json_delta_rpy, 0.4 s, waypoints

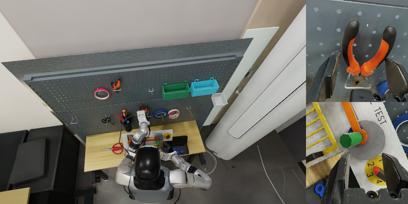R 252 -77 211, 75 56 -34, 60 -37 71, 39. L 438 63 372, 99 6 -15, 5 -100 -3, 57. Camera -149 -17 1328, 57 2 -82, 4 -100 0

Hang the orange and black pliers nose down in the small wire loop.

{"right": {"position": {"x": 0.2, "y": 0.0, "z": -0.3}, "grip": 0.49}, "left": {"position": {"x": 11.1, "y": -0.6, "z": -27.1}, "rotation": {"roll": -1.5, "pitch": 5.4, "yaw": -0.7}, "grip": 0.48}}
